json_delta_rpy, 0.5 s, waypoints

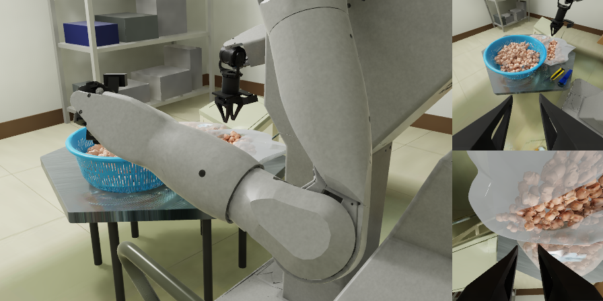R 548 -267 103, 7 -1 -100, 9 100 0, 35. L 358 290 240, 55 -65 -53, -76 -65 0, 46. Camera -439 855 571, 62 -69 -36, -75 -66 -1

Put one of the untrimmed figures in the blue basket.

{"right": {"position": {"x": -16.1, "y": 5.6, "z": -9.1}, "rotation": {"roll": 0.1, "pitch": -0.2, "yaw": 0.0}, "grip": 0.33}, "left": {"grip": 0.53}}
